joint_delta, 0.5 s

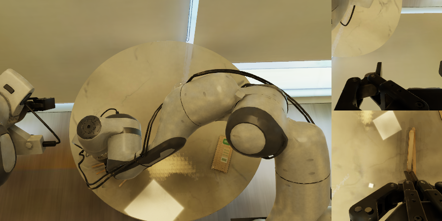R joints 13 46 51 -111 -50 134 -15, 293 223 36, 0 1 -100, -96 -28 0, 5. L joints 2 -64 8 -159 3 127 4, 354 365 411, 52 0 -85, -1 100 0, 87. Camera -10 29 1117, 42 -2 -91, -4 -100 0

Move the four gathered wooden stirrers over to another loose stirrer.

R499487499475506508549495 L500500500500500500500501
